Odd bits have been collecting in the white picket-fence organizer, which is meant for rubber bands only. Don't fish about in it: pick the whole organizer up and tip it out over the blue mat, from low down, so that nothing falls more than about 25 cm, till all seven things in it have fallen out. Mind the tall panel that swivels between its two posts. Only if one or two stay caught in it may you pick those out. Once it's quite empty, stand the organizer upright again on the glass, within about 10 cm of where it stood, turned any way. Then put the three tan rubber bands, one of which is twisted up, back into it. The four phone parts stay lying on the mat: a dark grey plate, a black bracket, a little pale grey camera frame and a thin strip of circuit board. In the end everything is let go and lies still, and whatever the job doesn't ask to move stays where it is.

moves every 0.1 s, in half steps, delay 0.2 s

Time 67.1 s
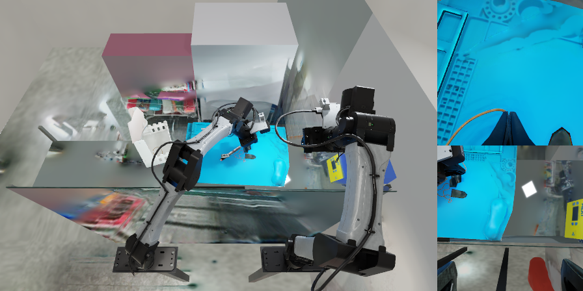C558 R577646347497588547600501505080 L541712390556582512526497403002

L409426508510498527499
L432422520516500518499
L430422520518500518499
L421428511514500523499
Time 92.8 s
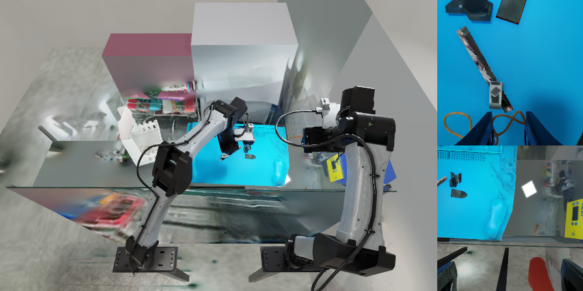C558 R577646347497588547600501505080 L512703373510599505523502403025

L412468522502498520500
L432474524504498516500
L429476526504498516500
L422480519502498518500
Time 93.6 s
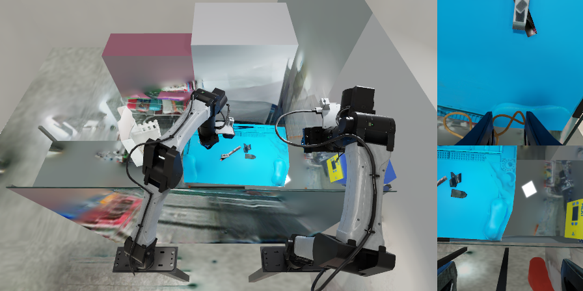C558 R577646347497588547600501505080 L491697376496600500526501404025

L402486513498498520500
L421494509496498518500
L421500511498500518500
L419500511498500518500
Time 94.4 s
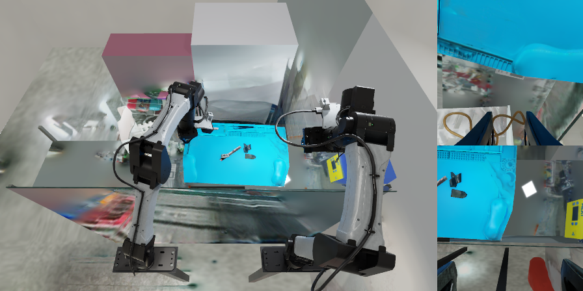C558 R577646347497588547600501505080 L467694381485599500530504405025

L401508503492500521500
L420508501492500517500
L418508500492500517500
L416508500492500519500
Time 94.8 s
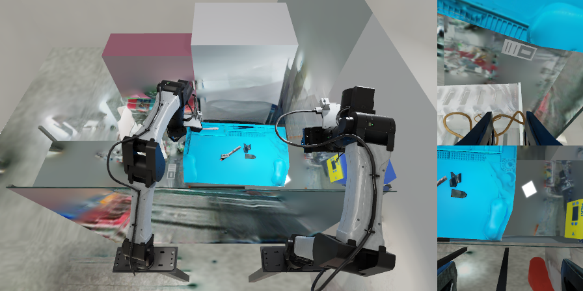C558 R577646347497588547600501505080 L457693382480598498530505405025

L405510501490500519500
L420510499490500517500
L430512500490500517500
L442514501491502515500
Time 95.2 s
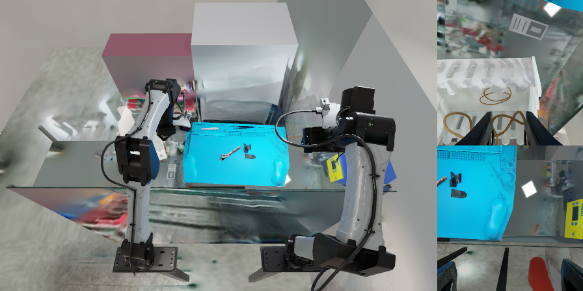C558 R577646347497588547600501505080 L446693383475597497532505405025

L444514501491500515500
L446516501491500513500
L451516504491500513500
L457518504491500511500
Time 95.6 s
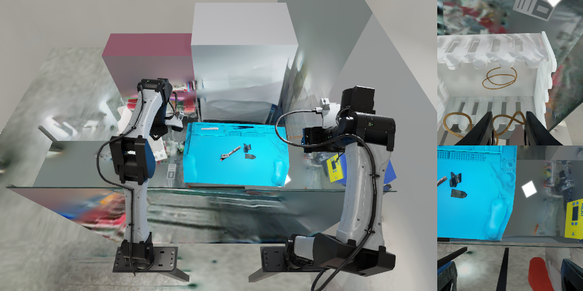C558 R577646347497588547600501505080 L439692383471596496532505405025

L463520505491500511500
L463526505491500511500
L463528505489500511500
L463530505489500511500
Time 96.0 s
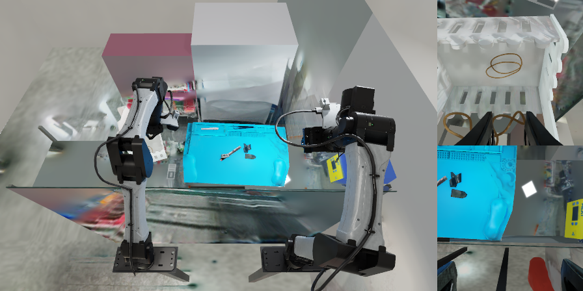C558 R577646347497588547600501505080 L434691383469595496532507405025

L470530503489500509500
L476530502489500509500
L480530502489500507500
L482530502491500507500
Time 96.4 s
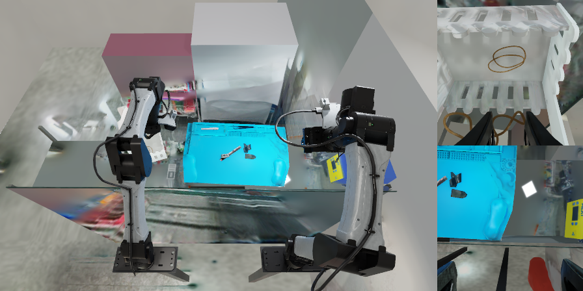C558 R577646347497588547600501505080 L432691383468595496532507405025

L482530502491500507500
L482530500489500507500
L484526499491498507500
L490516501496500504500
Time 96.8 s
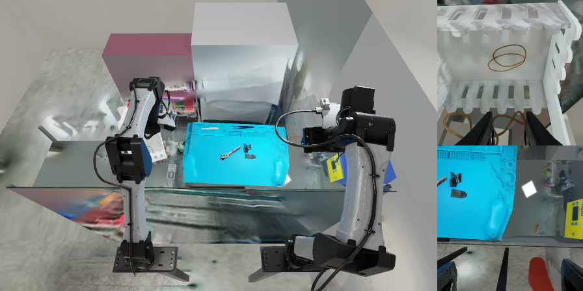C558 R577646347497588547600501505080 L431692383467594495531506405025

L496502502
hold
hold
hold
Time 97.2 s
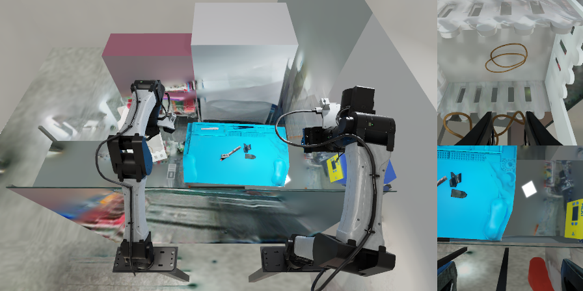C558 R577646347497588547600501505080 L430695383465593492531503405025

L502528496
L503552492
L504560480
L504534480
L503514488
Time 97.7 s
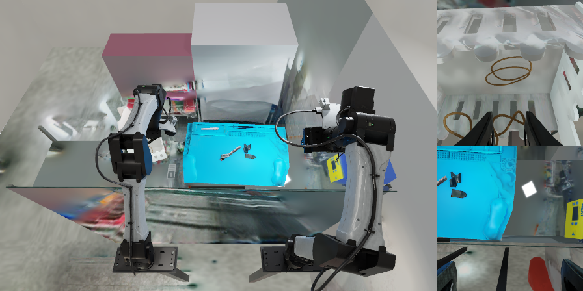C558 R577646347497588547600501505080 L430703383465593491531503405025

L505504492506500499500
L505500494506500499500
L505498494
L505496494
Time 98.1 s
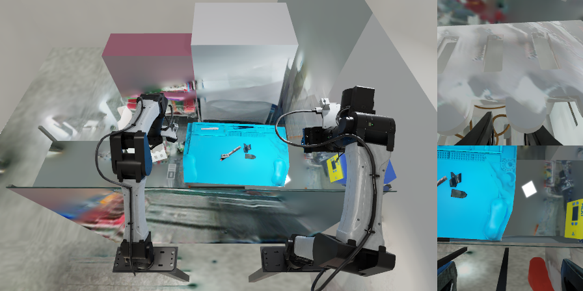C558 R577646347497588547600501505080 L430711382465593490531501405025

L505496494
L505496494
L505496494
L505492494
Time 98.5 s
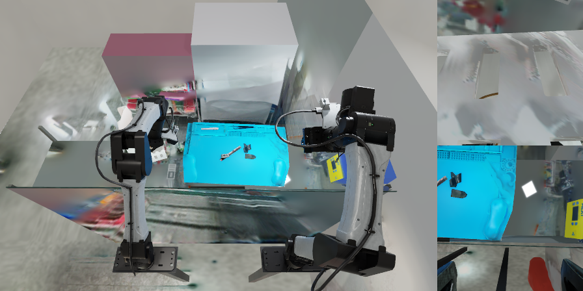C558 R577646347497588547600501505080 L430714382465593490531501405025

L504486496
L504482496
L504482498
L504482498
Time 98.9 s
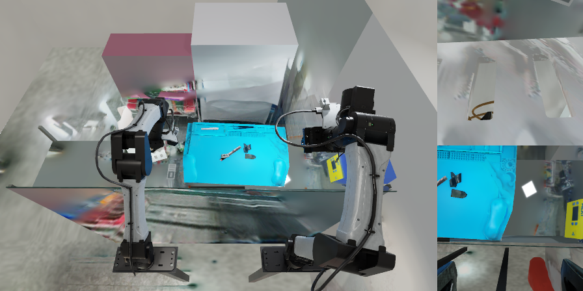C558 R577646347497588547600501505080 L430715381465593490531501405025

L504482496
L504484498
L504486500
L504494500
hold
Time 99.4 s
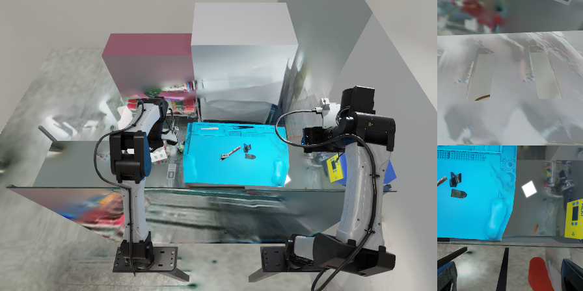C558 R577646347497588547600501505080 L430714381465593491531503405025

L504502498
L504502498
hold
hold
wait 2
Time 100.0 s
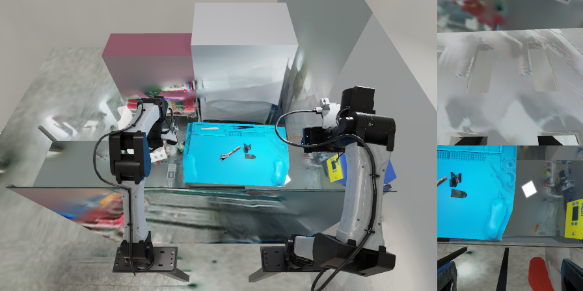C558 R577646347497588547600501505080 L430713381465593492531503405025

L500500502500500500514
L500500500500500500514
L500500500500500500508
hold
hold
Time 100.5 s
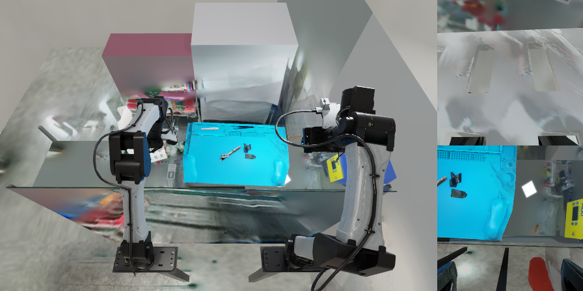C558 R577646347497588547600501505080 L430713381465593492531503405038

hold
L500450502
L500402502
L524370522516500499540
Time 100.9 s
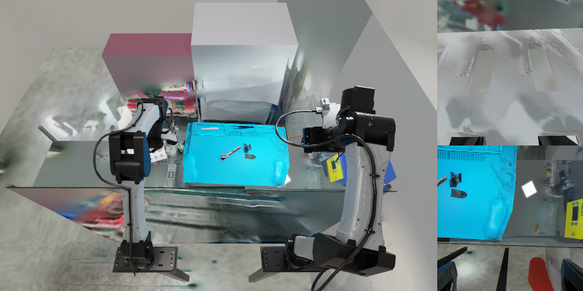C558 R577646347497588547600501505080 L430712380465593490531501405038

L549370539530500499540
L585388540538500498539
L611406542542500498521
L580442527530498499510
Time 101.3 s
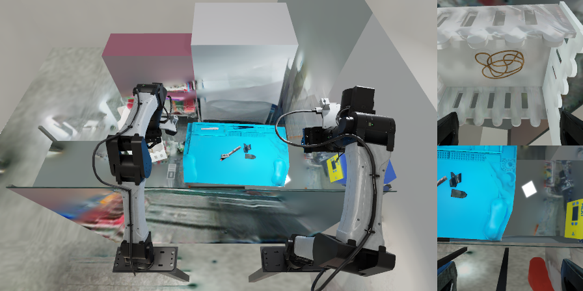C558 R577646347497588547600501505080 L433694383465594497531509405083

L539470514516494499500
L503488506506492499500
L493492507504494500500
L493494505
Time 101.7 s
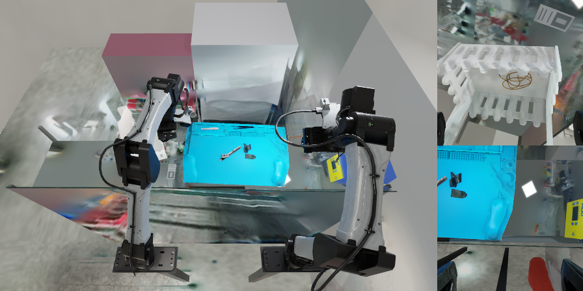C558 R577646347497588547600501505080 L447686387467594511529521407097

L491496505
L492498503
L494502503
L496504502
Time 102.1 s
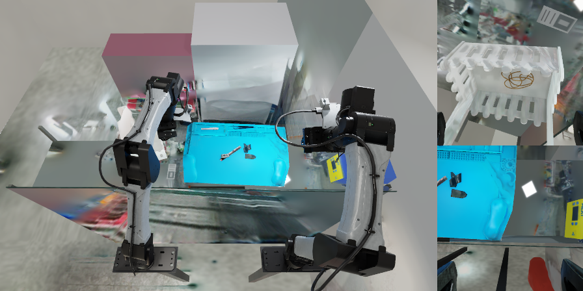C558 R577646347497588547600501505080 L447684387467593513530523408097

L498506502
L498508500
L498508500
L498508500
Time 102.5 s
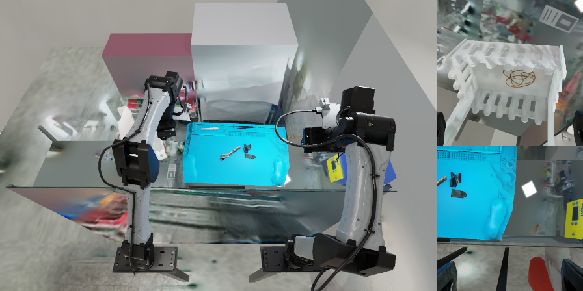C558 R577646347497588547600501505080 L446684387467593513531524408097

L500508500
L500508500
L500508500
L500508500
L500506500
L500506500
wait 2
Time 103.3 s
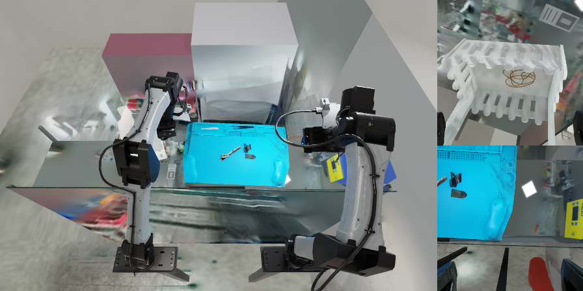C558 R577646347497588547600501505080 L446684387466593512531523408097

hold
hold
hold
hold
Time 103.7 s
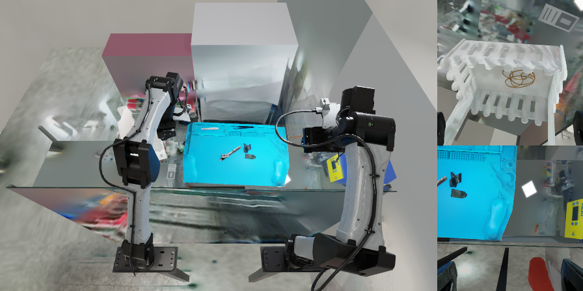C558 R577646347497588547600501505080 L446685387466593512531523408097

done
